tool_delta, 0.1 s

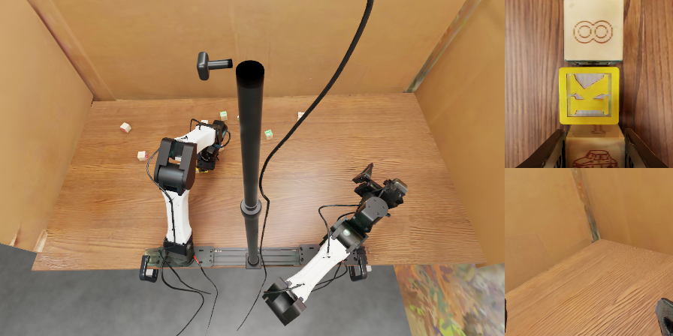R 392 750 373, 54 4 84, 79 32 -53, 97. L -232 962 535, -38 93 0, -1 0 100, 30. Camera 989, -2 88 48, 100 2 0

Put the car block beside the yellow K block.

R475487506500495500458 L502497501501502500494
